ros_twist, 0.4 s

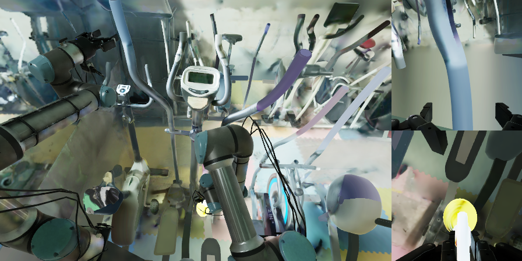R 332 -114 683, 0 0 -100, -37 93 0, 25. L 687 331 1570, 92 -38 0, 38 92 1, 88. Camera -96 -59 1912, 64 2 -77, 4 -100 2

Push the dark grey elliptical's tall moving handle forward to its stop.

right_twist: {linear: {x: 0.000, y: 0.000, z: 0.000}, angular: {x: 0.00, y: 0.00, z: 0.00}}
right_gripper: {position: 0.000}
left_twist: {linear: {x: 0.003, y: 0.002, z: 0.005}, angular: {x: 0.00, y: 0.00, z: 0.00}}
left_gripper: {position: 0.046}
